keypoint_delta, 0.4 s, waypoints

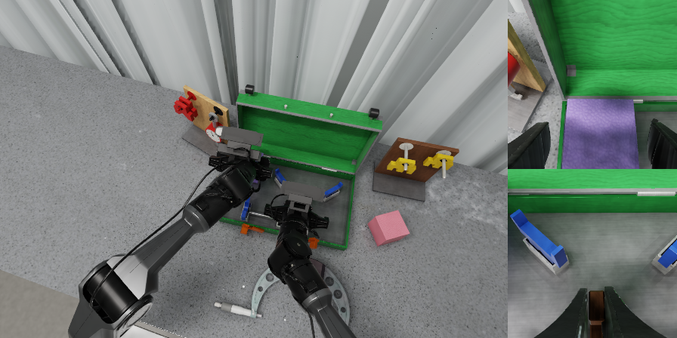R 108 751 288, 17 68 71, 97 -1 -23, 10. L -17 703 386, 17 71 68, 97 -1 -24, 71. Camera 807, 0 89 45, 100 0 0

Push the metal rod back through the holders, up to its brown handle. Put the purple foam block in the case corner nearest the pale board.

R498499501511501496492501500 L499494497504500499496500502
